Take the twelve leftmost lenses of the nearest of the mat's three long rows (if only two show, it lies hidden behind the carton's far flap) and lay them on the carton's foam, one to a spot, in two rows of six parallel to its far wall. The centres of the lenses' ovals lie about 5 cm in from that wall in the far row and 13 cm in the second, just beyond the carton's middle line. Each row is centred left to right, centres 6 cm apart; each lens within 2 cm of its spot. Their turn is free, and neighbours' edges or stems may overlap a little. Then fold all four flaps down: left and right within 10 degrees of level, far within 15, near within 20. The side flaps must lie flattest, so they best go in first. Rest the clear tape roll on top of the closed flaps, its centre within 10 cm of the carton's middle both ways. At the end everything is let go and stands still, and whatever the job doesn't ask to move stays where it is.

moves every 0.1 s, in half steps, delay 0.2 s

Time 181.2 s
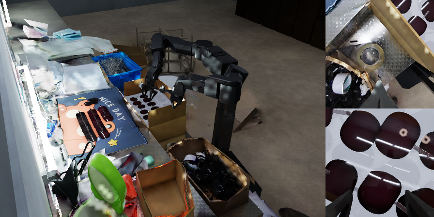C534 R471777685477591465426507567064e490697768 L514739602480598506526500596000e579669550

R497502503
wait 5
R497480497
R494460497
R478424485
R460388471496498504500
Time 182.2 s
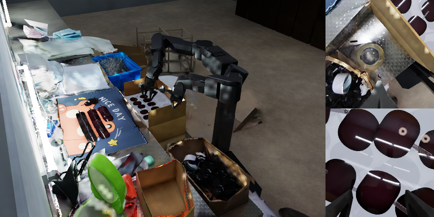C534 R471778686478592467426507567064e491695768 L514739602480598506526500596000e579669550

R439364466494498508500
R432360473497498506500
R436376516504486504477
R437392558511474503477
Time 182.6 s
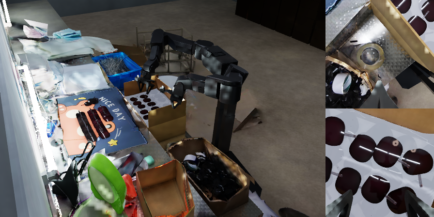C534 R464758683480592467425507566064e493687770 L514739602480598506526500596000e579669550

R440432604515476502468
R444462625517480501480
R466482610517480498478
R468478586513484502489
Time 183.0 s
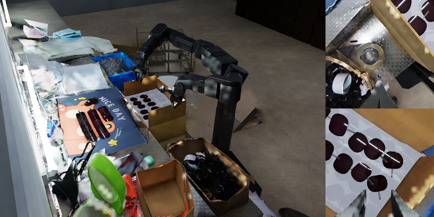C534 R457745698491596474410504544019e498680776 L514739602480598506526500596000e579669550

R478476558508488503487
R481480544504494502494
R488484525
R490482509
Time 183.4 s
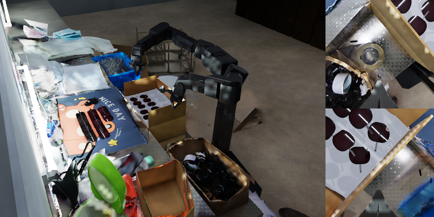C534 R454744711495598481406502533000e502680781 L514739602480598506526500596000e579669550

R496482501
R496482501
R497484500
R496482501
R499488501
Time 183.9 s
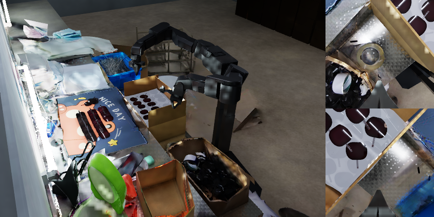C534 R453744712495598481406501534000e503680781 L514739602480598506526500596000e579669550

R499494501
hold
hold
hold
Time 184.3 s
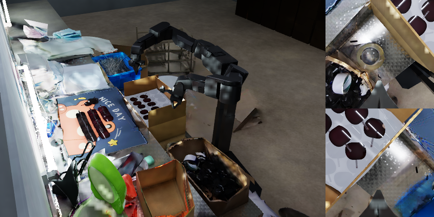C534 R452742712494598481406501534000e503680782 L514739602480598506526500596000e576669551

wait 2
R500524500 L485506522
R500546500 L470512541
R510570491 L459540565500506497500
R522588483503500494500 L452564566
R543570452505496493500 L468578548
R561546425503492494500 L481576536
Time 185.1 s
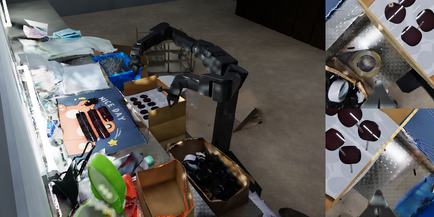C534 R450750712490597480407498538000e501681780 L507746611478597505526501596000e566670555

R568544402502486496500 L472550550
R568562408502486496500 L460530575
R561580425502490493500 L452530593
R561586433502490493500 L454540589
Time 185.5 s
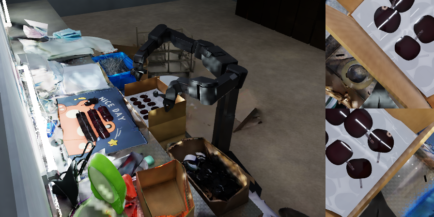C534 R457757699489597480408497539000e496684774 L502756620480598505526500597000e551677562

R552586453503490494500 L464562573
R548582464503490492500 L465570568
R535568479503494494500 L474572551
R528556486502496496500 L479572539
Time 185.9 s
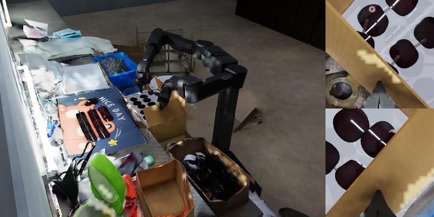C534 R462770690491598480407499537000e490688766 L494766635479598506527500596000e536684573

R524536491502496496500 L486558521
R521524494502496496500 L492548512
R519518494502496496500e496520496 L495528507
R520516492502494496500e497518497 L498516504
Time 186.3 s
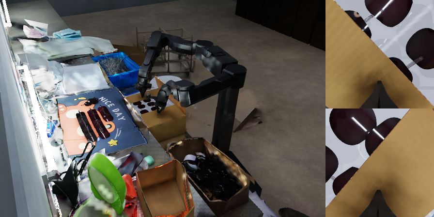C534 R463775689491598481407498537000e489692764 L492776640480598507526498596000e530692578

R519516491500496494500 L497508503
R514512495 L497508503
R514512495 L497508503
R510508496 L498508504
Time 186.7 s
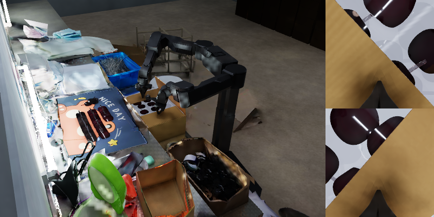C534 R464777688492598481407499536000e489693764 L492777640480598507526498596000e529693578

R507504496 L501506504
R507502496 L500504503
R504502496
R504500499
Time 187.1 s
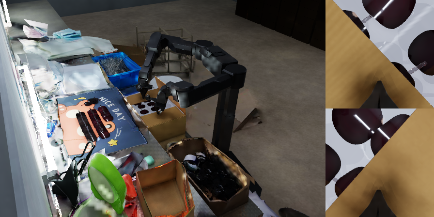C534 R465777688493598481407500535000e488693764 L491777641480598507526499596000e529694579

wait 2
R507476502 L496476498
R511450503 L493452495
R522404509 L472406487
R525362518495502507500 L449368479
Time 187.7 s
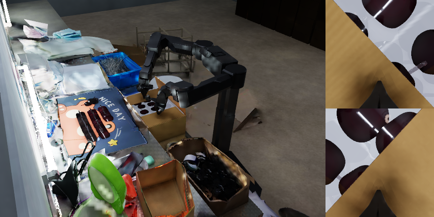C534 R470774688497599483406502533000e490690766 L492775640483598506528499596000e530688579

R543350529494498508500 L418350464501502510500
R562362535497492506500 L407358449501506507500
R594398544500480506500 L388390431498520504500
R610426551500472506500 L372414425498534504500
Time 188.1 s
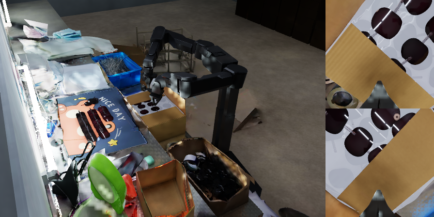C534 R479752693497599484405502531000e497683775 L482754638485599507536499593000e532678580

R626468561504466502500 L369450419499536501500
R622488559504464502500e561490561 L372472422496538501500
R583530540501476501500e533498533 L387510438496538498500
R541564524503490503500 L396534443497534497500
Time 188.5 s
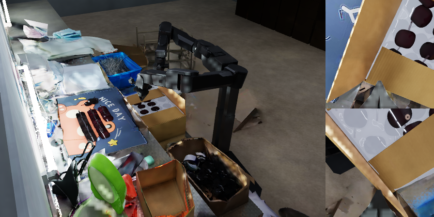C534 R502744703501599486400502508000e506680785 L461742626489599510569500572000e531676584

R492560500 L432560459500512500500
R458542478 L460574471501494504500
R417532462 L517544498e503504489
R396538460500508503500 L547506519e523470468
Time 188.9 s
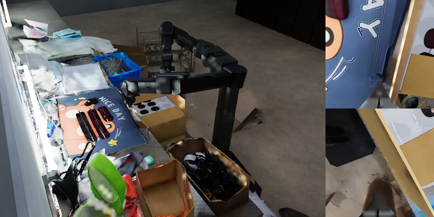C534 R506754704502599487400502500000e506682785 L447755620491599511580501561000e522685593

R401550466500510503500e455528454 L573472536500508497500
R500500500500500500500 L500500500500500500500
R500500500500500500500 L500500500500500500500
R493492495496496504500 L494500497
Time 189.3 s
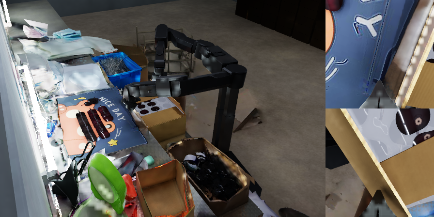C534 R494762698502599488400502501000e498683777 L449759620492599508576501565000e522687593

R469500496500506506500 L500496497
R477498499500506503500 L499496493e502500496
R482496501 L500494497
R482496501500506503500 L500494500
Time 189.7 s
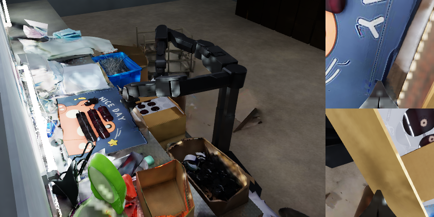C534 R496760698502599487400502498000e498684777 L448760620491599508575501566000e521688594

R480496502500506503500 L500494500
R484496501 L500494500
R490498501 L500494500
R496498501 L500496497
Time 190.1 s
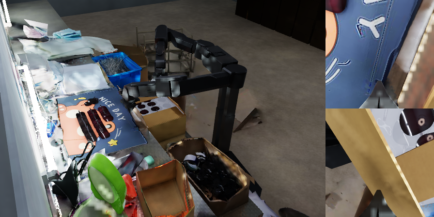C534 R495761698501599487400501500000e498684777 L448760620491599508575501566000e521688594

L500496500
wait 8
R483504496499504501500 L513486502503506500500
R468508494499508501500 L527470505503512500500
R462520491500506500500 L539468513503510500500
R465532486 L543468523501506501500
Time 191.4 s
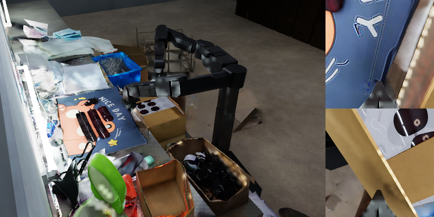C534 R491760697499599486400500503000e497684776 L451759620493599509577500563000e523686592

R472546485 L552482536503508500500
R479556489 L560492542504508499500
R488554492 L573506547501506499500
R492550494e482536484 L585520555500506497500
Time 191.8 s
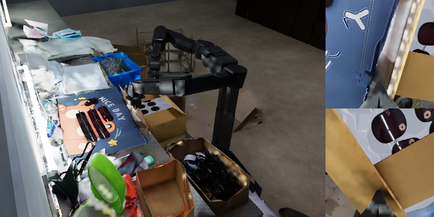C534 R484765694498599485400498504000e495686773 L458755623491599509577501563000e527681586

R497546497e486536488 L594536558502510496500
R500540494 L590544551502510496500
R500524494 L582556536499508496500
R504516496 L576564533497506497500
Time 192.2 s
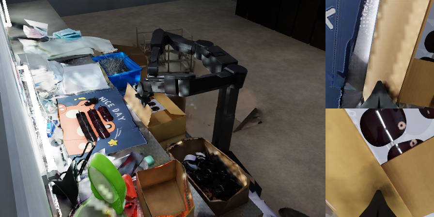C534 R481772694499599486400499504000e492690770 L472758633490599511577500563000e531680581

R507512499 L567576528499506496500
R510512499 L560584524500506492500e490560493
R510512499 L539570513499502493500e492558491
R507508499 L528554510
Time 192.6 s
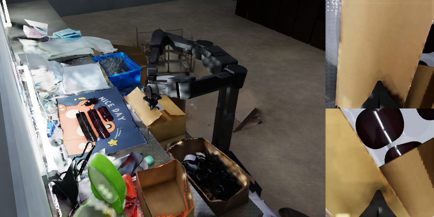C534 R481774694499599486400500504000e492691770 L483773638491599510579501562000e530685579

R504502499 L510520507
L504504504
hold
hold
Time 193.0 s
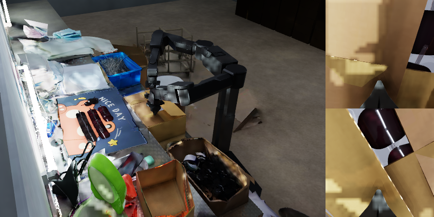C534 R482774693500599487400500504000e492691769 L485777638493599510579499562000e530690579

R501478499 L506476497
R501454499 L510454493
R482426525 L539438459501492501514
R460404551 L563436429501482501507
R434408585497508506500 L580460421500466497512
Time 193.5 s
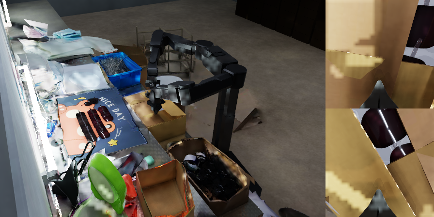C534 R483769694503599488400503500000e494689772 L488771636492599509577500564002e534688574

R415422602497512506500 L578482437500454497506
R412430602497512506500 L576494455500454494515e555506450
R416430598497512506500 L570496458502450493511
R429440582497512506500 L560498459503448494516
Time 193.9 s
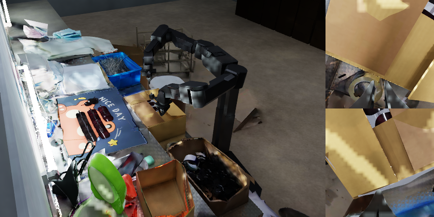C534 R472755711502599488400502498000e502684782 L501766619491599505551501586017e547684562

R439446570497512506500 L561502460502450496512
R458458552497508503500e519478512 L563514459500450494517
R464464541497508503500e515478508 L563522459502450493512
R480480526499506501500 L552558468503458494512
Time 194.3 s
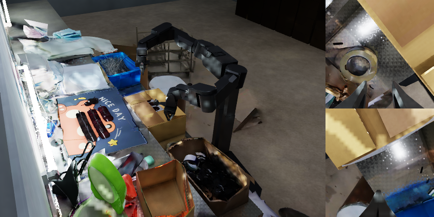C534 R462746724500599488400500501000e507682787 L511766608491600500512501599037e556687555

R490490512 L544590474503466497507
R497492508 L536604492503482492500
R497492508 L520596501503496492500
R497492508 L497568497
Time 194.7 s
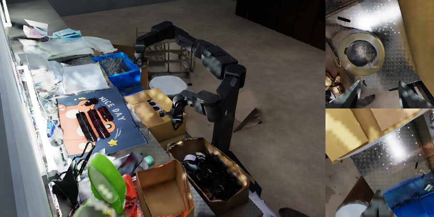C534 R460745726500599487400500502000e508680787 L520780603493600500488500599048e560697551

R497492508 L495554491
R495492507 L497534500
R498494504 L500518503
R499498501 L497508503
